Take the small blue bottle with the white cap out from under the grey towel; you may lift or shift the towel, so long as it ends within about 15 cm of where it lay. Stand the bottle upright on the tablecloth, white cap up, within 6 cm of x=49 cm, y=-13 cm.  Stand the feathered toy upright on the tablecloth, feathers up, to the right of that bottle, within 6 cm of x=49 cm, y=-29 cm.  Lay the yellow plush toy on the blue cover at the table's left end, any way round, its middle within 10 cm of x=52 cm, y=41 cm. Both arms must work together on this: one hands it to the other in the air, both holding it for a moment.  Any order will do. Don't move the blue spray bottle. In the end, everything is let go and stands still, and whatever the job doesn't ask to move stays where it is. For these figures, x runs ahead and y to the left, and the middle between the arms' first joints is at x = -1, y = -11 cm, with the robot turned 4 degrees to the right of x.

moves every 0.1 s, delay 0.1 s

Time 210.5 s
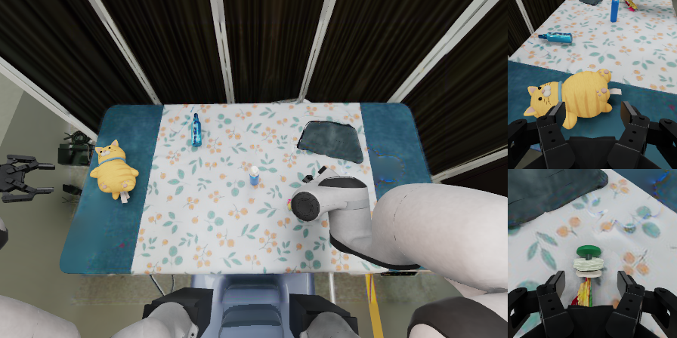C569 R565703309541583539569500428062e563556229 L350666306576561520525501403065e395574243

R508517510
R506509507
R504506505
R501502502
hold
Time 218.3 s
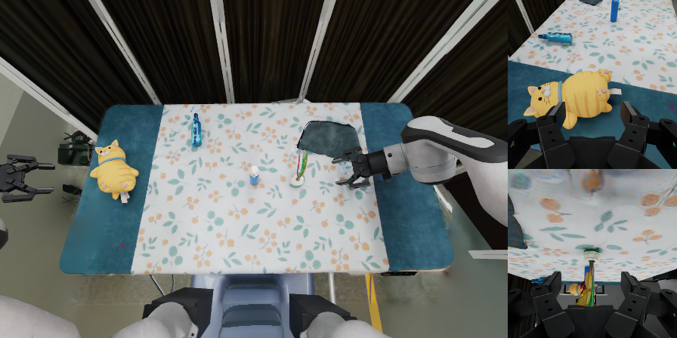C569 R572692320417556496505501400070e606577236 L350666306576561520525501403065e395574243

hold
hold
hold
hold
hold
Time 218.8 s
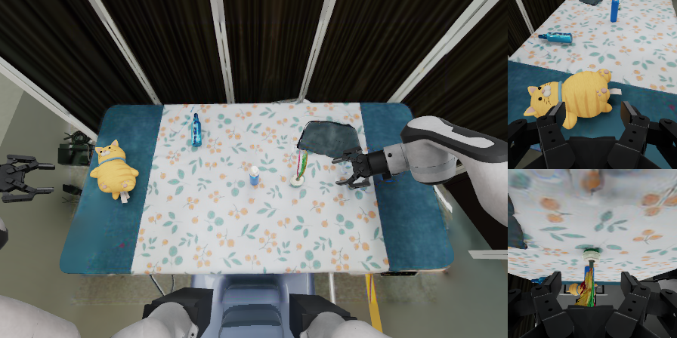C569 R572692320417556496505501400070e606577236 L350666306576561520525501403065e395574243

done
